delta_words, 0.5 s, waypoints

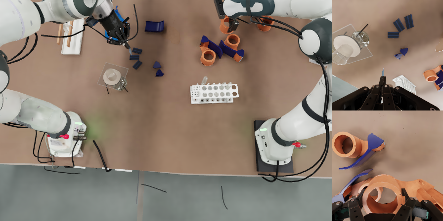R 321 1034 737, 0 100 -1, -19 1 98, 78. L -183 902 535, 37 87 -33, 61 3 79, 0. Camera 1154, -1 97 25, 100 1 0

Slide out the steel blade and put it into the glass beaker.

R right 133 down 16 away 81 cw 12 close 39 L left 81 up 1 near 75 tipnear 3 cw 18 tipright 4 close 1
